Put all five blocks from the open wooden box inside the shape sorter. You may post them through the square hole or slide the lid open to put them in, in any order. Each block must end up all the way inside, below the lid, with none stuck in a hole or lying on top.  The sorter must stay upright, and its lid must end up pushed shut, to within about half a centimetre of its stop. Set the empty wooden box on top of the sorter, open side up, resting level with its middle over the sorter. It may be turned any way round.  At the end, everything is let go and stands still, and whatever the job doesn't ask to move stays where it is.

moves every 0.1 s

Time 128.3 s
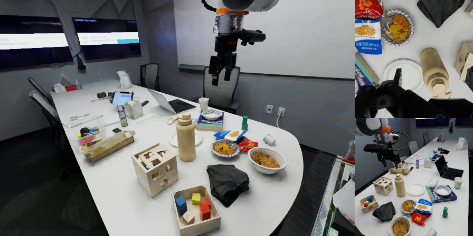C525 R536538399493600506430499428088e610435304

R488506495
R475512489499501499500
R464517485
R456520483499503499500
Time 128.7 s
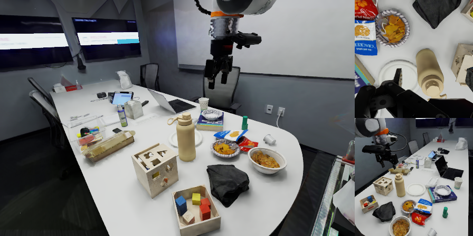C525 R531541395494600505431500428088e608435305

R453521485499503500500
R465515492499503500500
R464514493499504501500
R462513493499504501500
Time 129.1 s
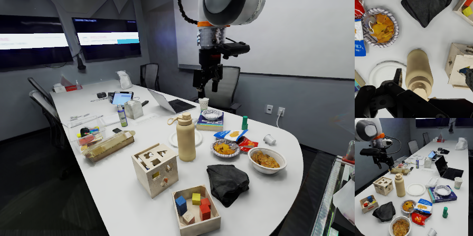C525 R522546390496600505430501429088e603435309

R456515490499504501500
R464511492499503500500
R462513491499503500500
R460514492499504500500
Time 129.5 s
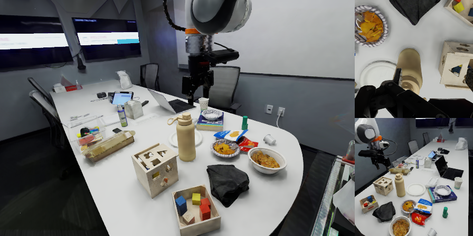C525 R511551385497600504429501430088e597435313

R456516490499504500500
R464513493499503500500
R463514493
R461515493499503500500
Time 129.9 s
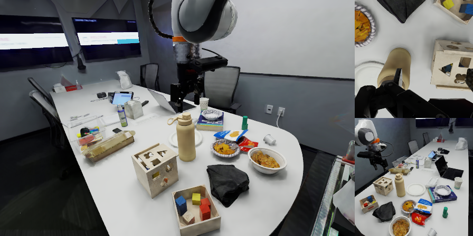C525 R503555382497600503428500431088e591436317

R456517491499503500500
R464513494
R462514493500503500500
R461515493500503499500
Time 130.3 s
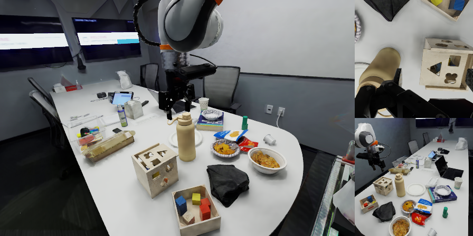C525 R492560377498600501426499432088e583439321

R456517491500503499500
R465513495
R464516495
R462518495501503499500
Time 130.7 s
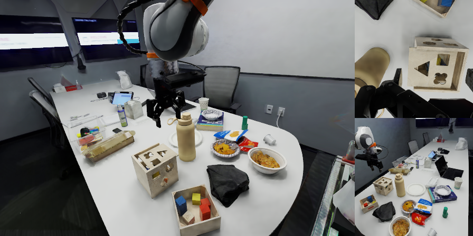C525 R483565372499600499425499434088e576442325

R457520493501503499500
R465515495
R464519495
R463521495
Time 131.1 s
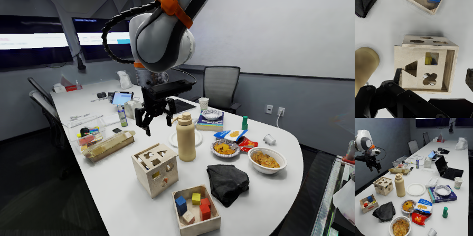C525 R474570369500600499424499435088e569445328

R459525493501503500500
R467520496
R466523495
R465526496
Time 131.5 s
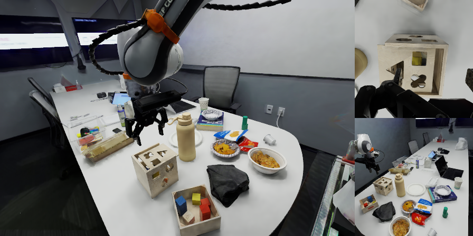C525 R466576365500600498424499436088e562450330

R462530495
R469523497
R468526496
R468526497502502500500
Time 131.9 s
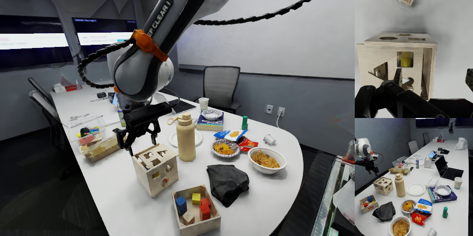C525 R458585362501600498423499436088e554456332

R468526498502502500500
R470525498502502501500
R473523500502502501500
R477519502503502501500
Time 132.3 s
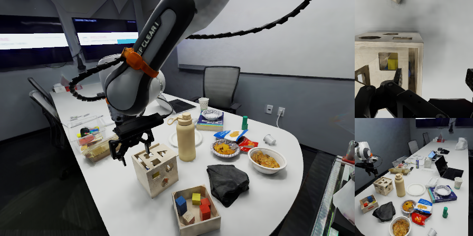C525 R452592359501600497423499437088e548462334

R480514504503502501500
R483511505503502501500
R485508505
R486507505
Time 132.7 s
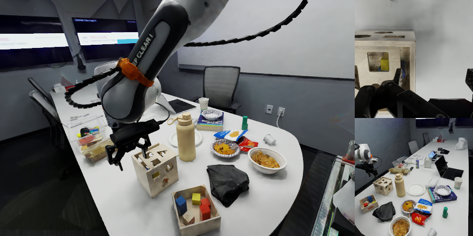C525 R448596358501600498422499437088e545466334

R487507505
R487507504
R488506504
R490504505
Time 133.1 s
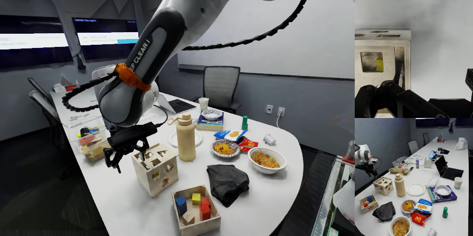C525 R447597357501600498422499437088e544468334

R492502506
R493501507
R494500507
R495500505
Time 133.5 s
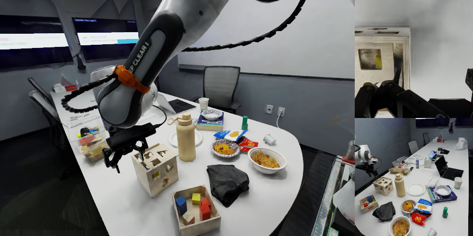C525 R446598358500600499422499438088e543469334

R497500503
R498500501
hold
hold
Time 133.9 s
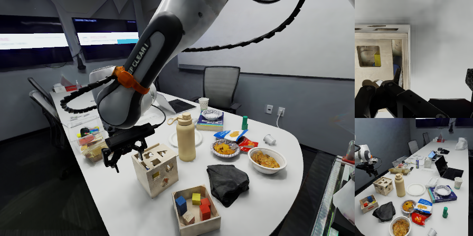C525 R444598359500600500421500438088e542469334

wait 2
R502506501
R503512501
R503516502
R504519502
R503513501
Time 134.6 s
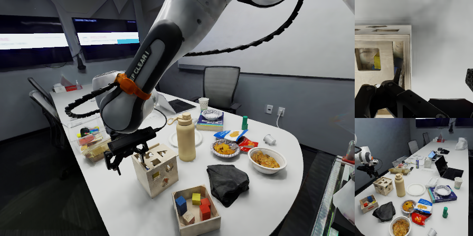C525 R445602359500600500421500438088e541471334

R502507500
R501502500
hold
R500503500
R501507500
R501512500
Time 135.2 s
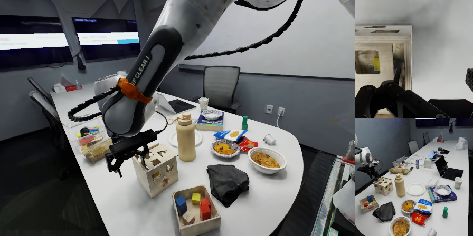C525 R445604359500600500421500438088e541472335

R501515500
R504518502
R506519505
R510512508497500503500
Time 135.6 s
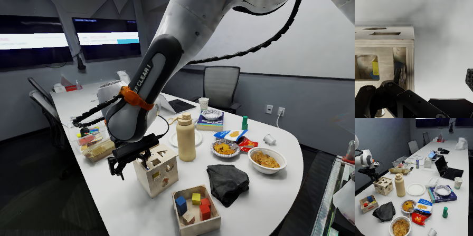C525 R446609360500600500421500438088e540474336

R513505510495500506500
R516499510491500509500
R518494508488499512500
R520489506486499514500
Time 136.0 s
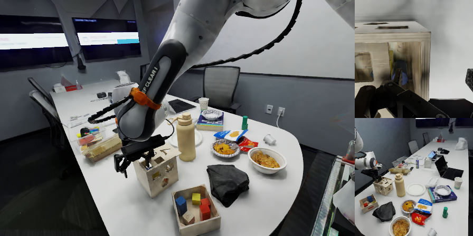C525 R447611364491599495421489440088e543474342

R522486504486499515500
R523483502486498515500
R524483501486498516500
R524484501488498514500
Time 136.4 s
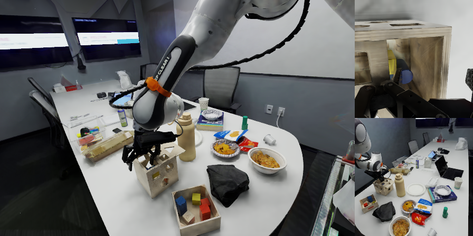C525 R451609367476595482424470442088e551473352

R525487502490498512500
R520490499493498507500
R514493495496498504500
R504482489500499499500
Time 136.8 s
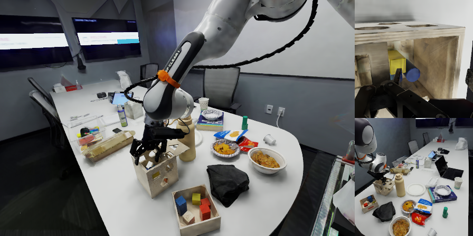C525 R455607370469592476427461444088e558471358

R498471485504499495500
R496464490508499489500
R498461498512500484500
R501461507514500480500
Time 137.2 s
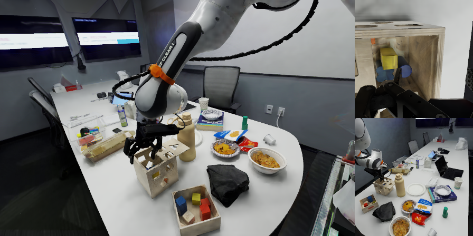C525 R452600368477596483425472440088e554467350

R502464513515500479500
R504469515514501480500
R504475516512501482500
R505484511508501487500
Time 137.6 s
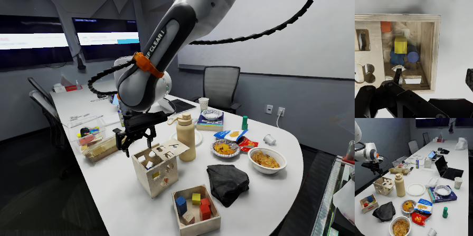C525 R451592371494600497422494438088e550464340

R506490507504501492500
R507496504501501495500
R508498502500501496500
R508499501500501496500
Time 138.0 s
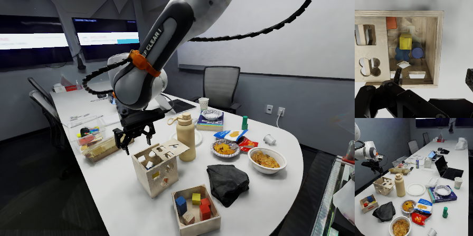C525 R451591373497600500421498438088e549464339

R506498500499500497500
R504498499
R502498499
R501499499
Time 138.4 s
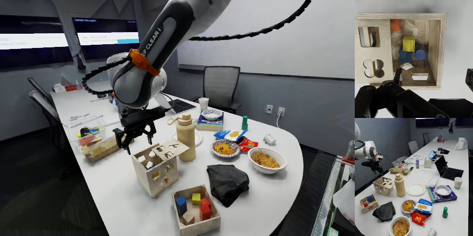C525 R452590373500600500421500438088e549464339

hold
hold
hold
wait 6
R513499490500502500460
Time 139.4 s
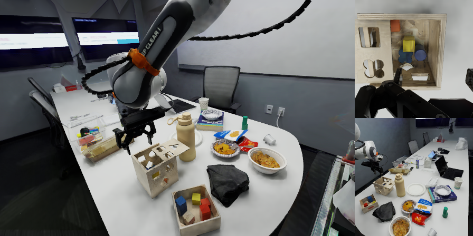C525 R452590373500600500421500438086e549464339

R525500482500504500460
R526499482500505500460
R533497477500507501464
R537495474501508502472
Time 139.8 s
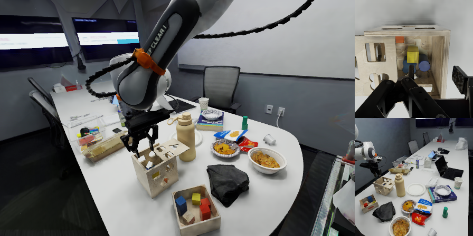C525 R458591369502600499420501440052e552461337

R542495470501509502482
R536495475501508503491
R538495474501509503500
R540495474501510503500
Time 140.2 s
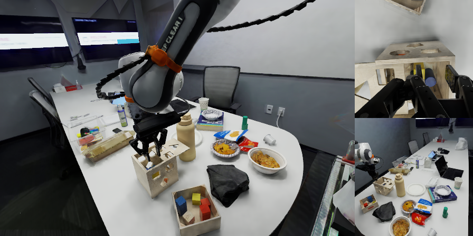C525 R467591362503600499417502444038e556455334

R544496471501510503500
R536495476501509503500
R538495476501509503500
R539494475501509503500
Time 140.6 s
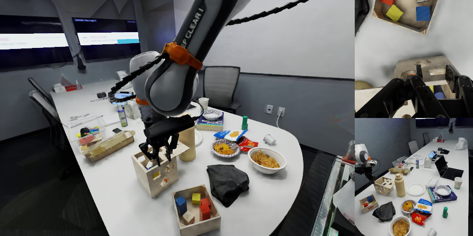C525 R478591355503600499414502449038e562450329

R543495472501510503500
R535495477501509503500
R536495476501509503500
R537496475501510504500
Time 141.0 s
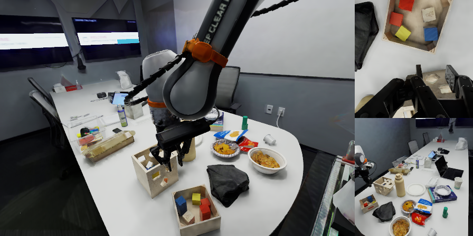C525 R488592348503600499411502454038e567445325

R541497472501511504500
R534497477501509503500
R534501476501510503500
R534504475501511504500
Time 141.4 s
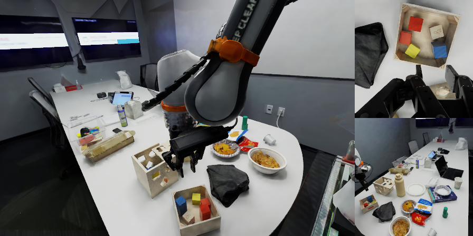C525 R498593341503600499408503460038e572442321

R537509472501512504500
R530507477501510504500
R525515480501510503500
R519521483501510503500
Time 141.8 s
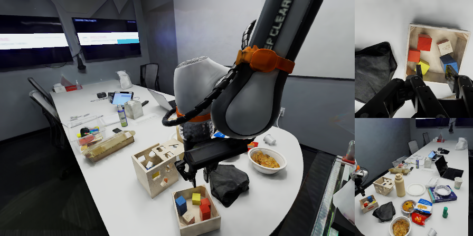C525 R506597334503600499405502468038e574441320

R516527485501510503500
R513528488501509503500
R506529493501507503500
R500526497501506503500
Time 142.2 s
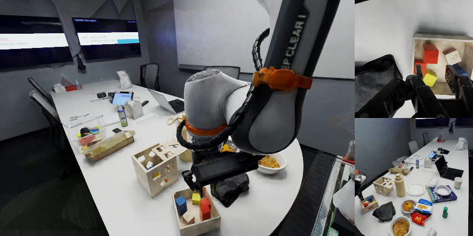C525 R511604331502600499403502474038e570443320

R496523499501505502500
R494520500501504502500
R492517501500503502500
R491515501500503503500
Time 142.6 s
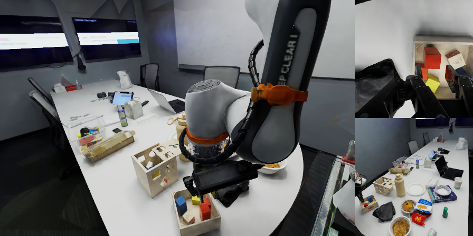C525 R511608330502600499403502476038e565446322

R492515502500503503500
R493515502501503503500
R493514502501503502500
R494511501501503502500
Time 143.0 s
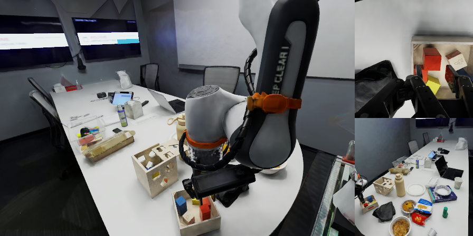C525 R510611331502600499403502477038e562448322

R494507500501503502500
R494505501501502503500
R495503501501502503500
R495503501501502503500
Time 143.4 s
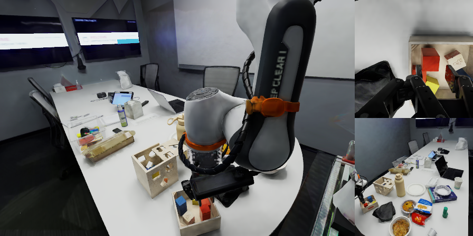C525 R509612331502600500402502478038e560449322

R497503501
R498502500
hold
hold
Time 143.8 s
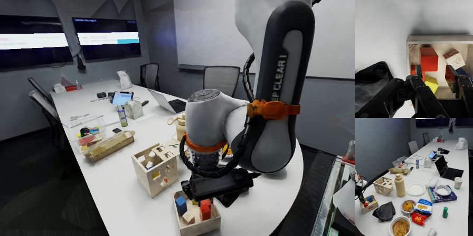C525 R509613331500600500402500479038e559450322

hold
hold
R500508501
R501517501
R501523500
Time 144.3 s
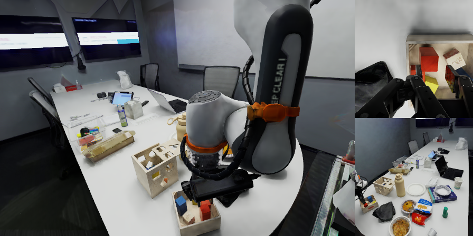C525 R509615331499600500402499479038e558451322

R500527499
R499524499
R498520500
R498514501
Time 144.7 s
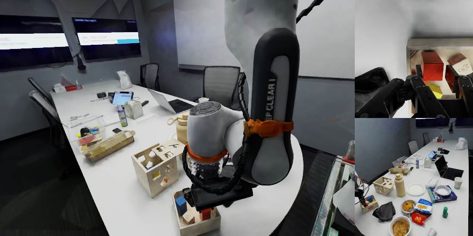C525 R509621331500600500402500479038e552455323

R498510501
R499507501
R499505500
R499503500
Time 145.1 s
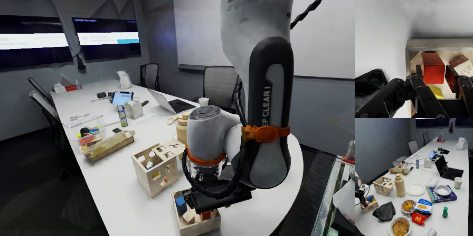C525 R509623331500600500402500479038e550457323

R499502500
hold
hold
R500501500500500500462
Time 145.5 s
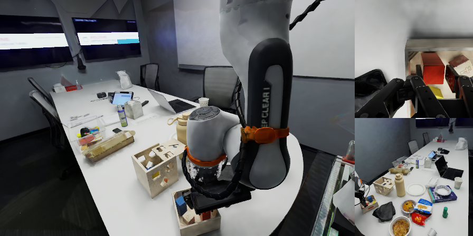C525 R509623331500600500402500479036e549457323

R500501500500500500462
R500500500499500500466
R500500500499500500472
R500500500499500500472
R500500500499500500472
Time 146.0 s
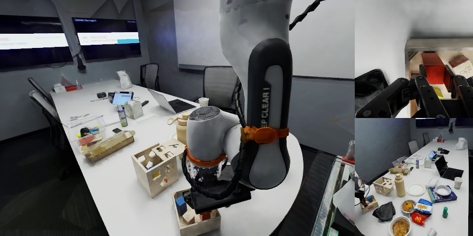C525 R509624331500600500402500479029e549457323

hold
hold
hold
hold
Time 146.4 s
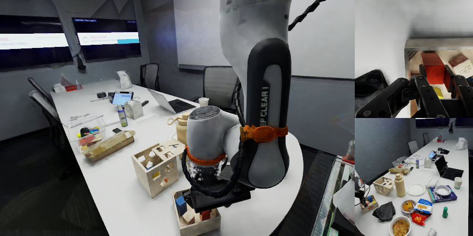C525 R508623331499600499402499480029e550457324

R507500498500498498490
R513499496500498496490
R514488496500499496490
R515477496500499496490
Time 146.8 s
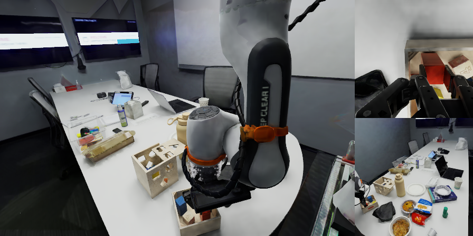C525 R509623331500600499402500480029e551457324

R515459496500499496490
R513442499
R510427502500498498490
R510418503501496499490
